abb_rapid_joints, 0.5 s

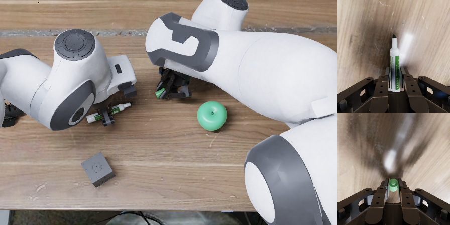R joints 13 37 5 -108 34 136 16, 561 3 27, -18 40 -90, -94 -33 4, 15. L joints 29 31 -36 -130 35 151 -9, 513 147 25, -1 -2 -100, -95 -32 1, 16. Camera 148 8 1008, 34 -1 -94, -4 -100 0
T_ROB_R: MoveAbsJ [12.8,37.1,5.2,-107.9,34.0,136.4,16.3], vmax, fine, tool0;
T_ROB_R: g_MoveTo 15.3;
T_ROB_L: MoveAbsJ [29.0,30.7,-36.4,-130.1,35.4,150.7,-9.2], vmax, fine, tool0;
T_ROB_L: g_MoveTo 16.2;

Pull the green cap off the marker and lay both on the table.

T_ROB_R: MoveAbsJ [13.0,37.3,5.6,-108.2,34.4,139.0,15.0], vmax, fine, tool0;
T_ROB_R: g_MoveTo 0.5;
T_ROB_L: MoveAbsJ [28.3,30.7,-36.1,-129.7,36.5,150.0,-11.5], vmax, fine, tool0;
T_ROB_L: g_MoveTo 0.1;
